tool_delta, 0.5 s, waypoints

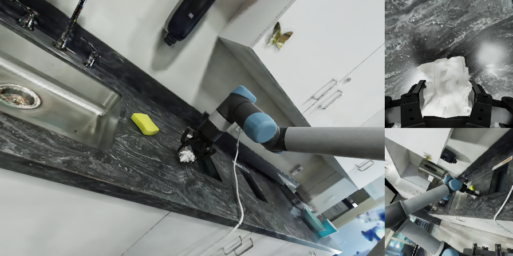R 202 261 550, 1 100 -1, 100 -1 -5, 48. Camera 441, 25 28 93, 75 -66 0

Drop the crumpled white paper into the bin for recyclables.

R500499467500500500460
